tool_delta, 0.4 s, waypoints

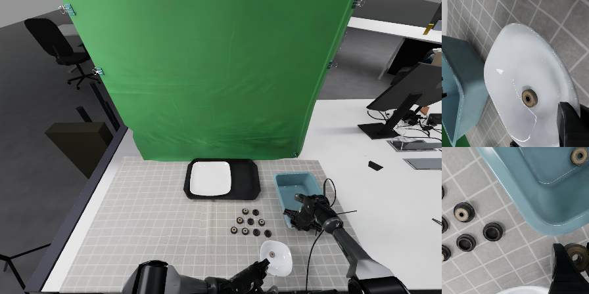R 308 791 296, -1 100 4, 87 3 -49, 21. L 156 841 155, 63 67 40, -55 75 -38, 3. Camera 923, -1 72 69, 100 2 0

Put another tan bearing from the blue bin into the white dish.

R379484518496495468487 L500500500500500500497
